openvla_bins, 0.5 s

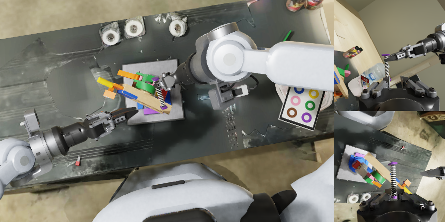R -21 -64 1046, -50 13 86, -77 37 -51, 12. L -81 0 1025, 91 -37 17, 28 25 -93, 24. Camera 1500, 0 -16 -99

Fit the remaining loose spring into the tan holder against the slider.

121 139 116 129 128 122 0 128 128 128 128 128 128 67
